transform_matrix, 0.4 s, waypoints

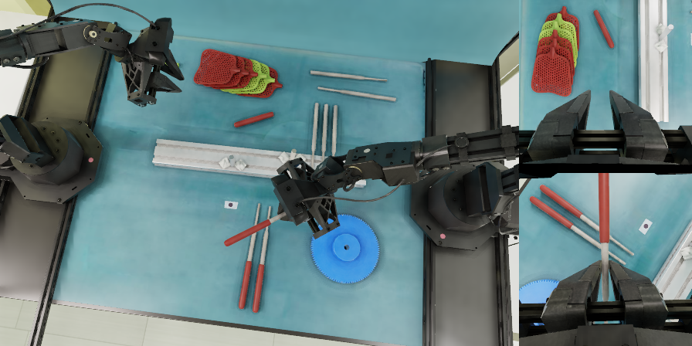R -84 -72 115, -31 50 -81, 83 56 3, 8. L 157 179 166, 6 -60 -80, -100 0 -7, 20. Camera -239 -27 897, 29 2 -96, 11 -99 1
right matrix: -0.473 0.826 -0.307 -0.084 0.661 0.563 0.496 -0.072 0.583 0.032 -0.812 0.115; gripper: 0.008
left matrix: -0.044 -0.997 0.057 0.157 -0.799 0.001 -0.601 0.179 0.599 -0.072 -0.797 0.166; gripper: 0.020

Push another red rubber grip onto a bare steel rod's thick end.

right matrix: -0.730 0.472 -0.495 -0.124 0.372 0.881 0.293 -0.069 0.574 0.030 -0.818 0.087; gripper: 0.000
left matrix: -0.013 -0.997 0.075 0.270 -0.812 -0.033 -0.582 0.283 0.583 -0.069 -0.809 0.119; gripper: 0.019
